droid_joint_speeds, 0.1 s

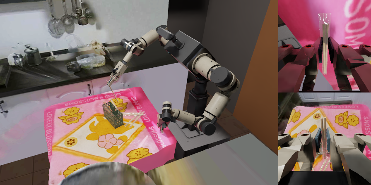R joints 24 104 54 -61 12 82 36, 607 -57 314, 68 18 -71, 15 -98 -11, 10. L joints 4 78 109 81 -43 -113 79, 300 236 19, -8 -29 -96, 97 -26 0, 10. Camera 851 1239 1125, -29 -77 -56, -94 35 0

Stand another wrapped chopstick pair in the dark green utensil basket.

[-0.04, -0.12, -0.08, 0.03, 0.02, -0.35, -0.24, 0.91, 0.00, 0.00, 0.00, 0.00, 0.00, 0.00, 0.00, 0.93]
